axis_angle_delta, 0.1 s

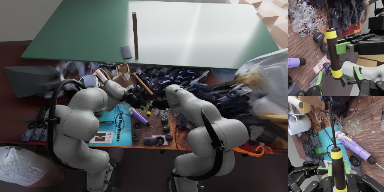R 431 -60 210, 19 74 -65, -15 -63 -76, 26. L 398 -8 231, -20 -79 -58, -14 -56 82, 65. Camera -175 -25 1260, 55 3 -83, 4 -100 -1

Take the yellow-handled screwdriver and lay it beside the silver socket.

right position: 0.1 -0.1 0.1; rotation: 0.99 -0.10 -0.09 0.3; gripper: 0.1
left position: -0.4 -2.5 -2.4; rotation: 0.74 0.04 0.67 0.4; gripper: 6.4
